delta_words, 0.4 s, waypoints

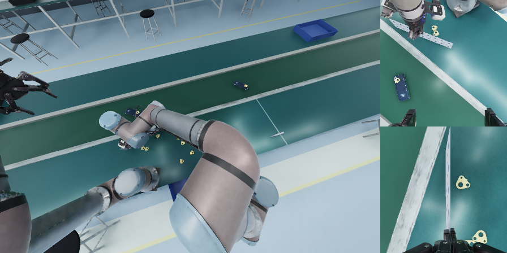R -357 683 218, -6 99 8, 58 10 -81, 2. L -595 340 244, 0 100 0, -55 0 -84, 88. Camera 778, -3 92 39, 100 3 0

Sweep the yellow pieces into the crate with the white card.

R right 29 away 49 cw 13 close 2 L right 0 tipaway 0
